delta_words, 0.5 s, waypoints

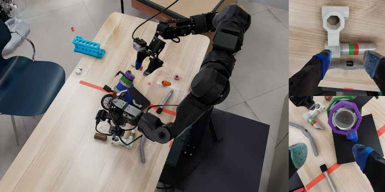R -14 1020 809, -51 64 -57, -52 31 80, 58. L -96 1158 601, 1 100 1, 24 -1 97, 41. Camera 1240, 0 83 56, 100 0 0

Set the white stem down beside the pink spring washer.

R right 39 down 15 near 7 tipnear 19 cw 13 tipright 18 close 5 L right 5 down 21 near 20 tipnear 5 cw 2 tipright 3 open 1
